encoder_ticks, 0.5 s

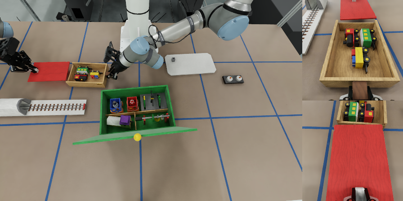R joints 51 -112 96 -21 134 -29, 300 -594 68, 0 34 -94, 100 2 0, 19. L joints -18 -144 -62 -149 -110 5, 321 -185 37, -5 -64 -76, -100 7 0, 27. Camera 804 7 707, -41 7 -91, 6 100 5
2634,777,3139,1807,3575,1717,19,1842,405,1343,351,797,2104,27

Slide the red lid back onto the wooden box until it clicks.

2629,778,3148,1800,3571,1721,0,1842,405,1343,351,797,2104,0
